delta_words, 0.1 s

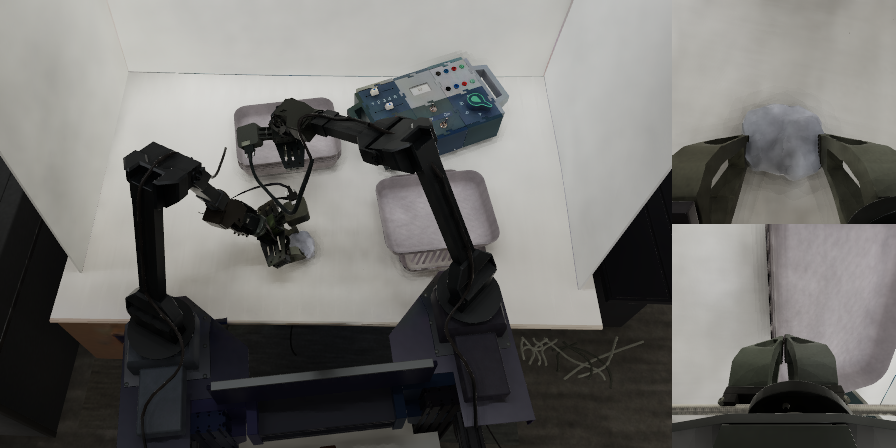R -103 1138 858, -2 96 27, -13 -27 95, 0. L -85 1206 645, 54 83 11, 23 -1 -97, 51. Camera 1233, 0 86 50, 100 0 0

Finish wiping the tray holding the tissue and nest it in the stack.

R left 1 down 6 near 1 tipaway 0 L right 3 down 2 near 5 cw 1 close 16
